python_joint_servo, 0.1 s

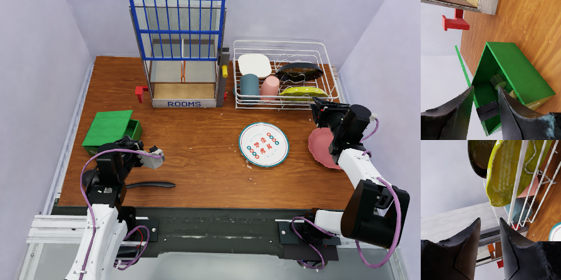R joints -14 74 37 19 -15 86, 404 -326 199, 96 1 -29, -29 0 -96, 24. L joints -1 28 17 -13 10 77, 261 307 133, 90 -19 -40, -44 -24 -87, 30. Camera -168 68 934, 49 -3 -87, 1 -100 5
right.servo_j([-0.243, 1.300, 0.651, 0.334, -0.253, 1.500])
right.gripper.move(0.024)
left.servo_j([-0.017, 0.489, 0.298, -0.232, 0.181, 1.343])
left.gripper.move(0.030)

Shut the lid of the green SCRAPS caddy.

left.servo_j([-0.174, 0.599, 0.225, -0.194, -0.069, 1.495])
